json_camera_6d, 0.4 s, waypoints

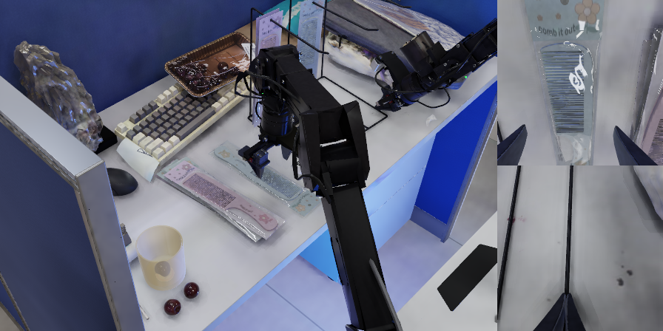R 308 -138 1338, -50 30 81, 75 -32 58, 4. L 47 -4 1140, -4 71 70, -69 49 -53, 77. Camera 843, 0 -72 -70
{"right": {"position": [0.308, -0.138, 1.338], "rotation": [-0.433, -0.899, 0.068, 0.751, -0.318, 0.578], "gripper": 0.004}, "left": {"position": [0.047, -0.004, 1.140], "rotation": [0.721, 0.506, -0.474, -0.692, 0.486, -0.533], "gripper": 0.077}}

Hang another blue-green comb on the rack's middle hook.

{"right": {"position": [0.308, -0.138, 1.338], "rotation": [-0.441, -0.894, 0.071, 0.753, -0.326, 0.572], "gripper": 0.000}, "left": {"position": [0.036, 0.003, 1.161], "rotation": [0.722, 0.501, -0.477, -0.691, 0.485, -0.536], "gripper": 0.076}}
